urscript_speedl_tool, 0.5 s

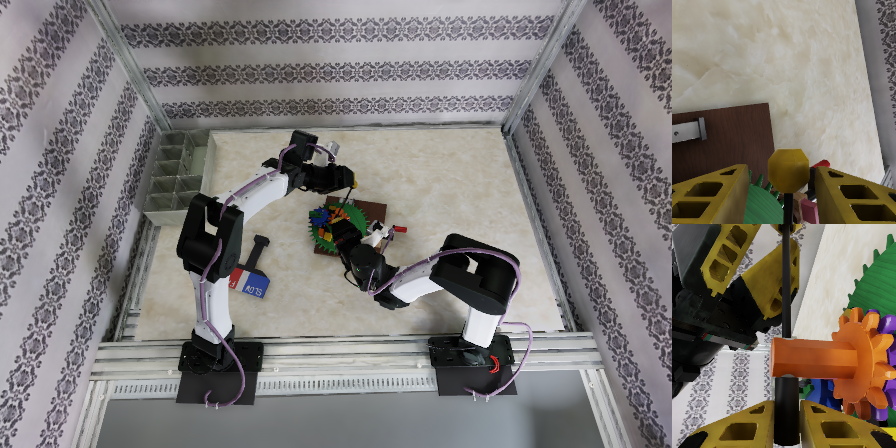R -4 818 473, -41 12 90, 15 99 -6, 12. L 24 810 594, 76 59 26, 65 -72 -26, 32. Camera 957, -1 87 50, 100 1 0

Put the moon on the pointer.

speedl(in_tool([0.000, 0.000, 0.000, 0.00, 0.00, 0.00]), a=5) # right
rq_move(255) # right
speedl(in_tool([0.001, 0.001, -0.032, 0.00, 0.00, 0.00]), a=5) # left
rq_move(168) # left
